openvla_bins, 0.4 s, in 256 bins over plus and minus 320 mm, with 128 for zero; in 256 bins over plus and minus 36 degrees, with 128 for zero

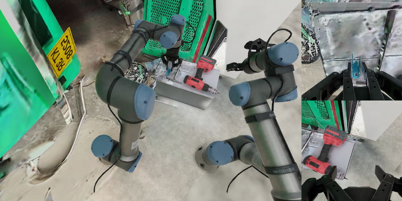R 440 -155 828, 3 -2 100, 100 6 -3, 88. L 122 -208 1048, -5 63 77, 94 30 -19, 27. Camera 1068, 0 -45 -89

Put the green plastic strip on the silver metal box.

128 128 128 128 128 128 255 128 126 123 128 128 128 104
